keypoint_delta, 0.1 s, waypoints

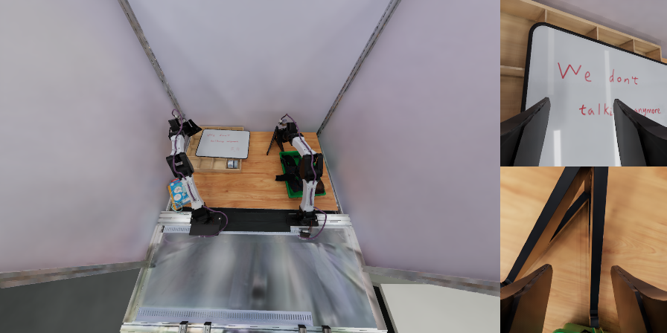R 231 833 744, -24 64 73, 95 -1 32, 57. L -409 780 790, 31 42 85, 84 -54 -3, 56. Camera 953, -1 86 51, 100 1 0

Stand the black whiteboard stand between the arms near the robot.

R513499498498500499507500500 L510487488492501504512512489
